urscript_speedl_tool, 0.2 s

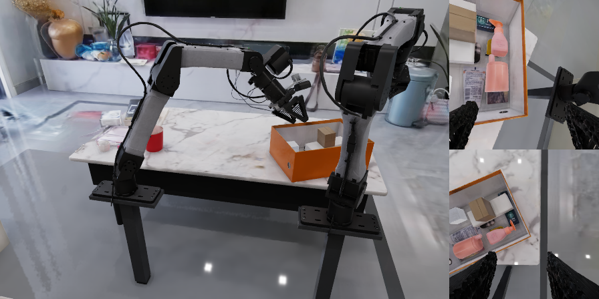R 463 322 910, 10 89 45, 98 -1 -21, 54. L 227 400 911, 67 71 -22, 17 -44 -88, 94. Camera 602, 0 49 87, 100 0 0

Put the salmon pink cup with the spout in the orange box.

speedl(in_tool([0.000, 0.000, 0.000, 0.00, 0.00, 0.00]), a=5) # right
rq_move(109) # right
speedl(in_tool([-0.001, -0.001, -0.001, 0.00, 0.00, 0.00]), a=5) # left
rq_move(1) # left
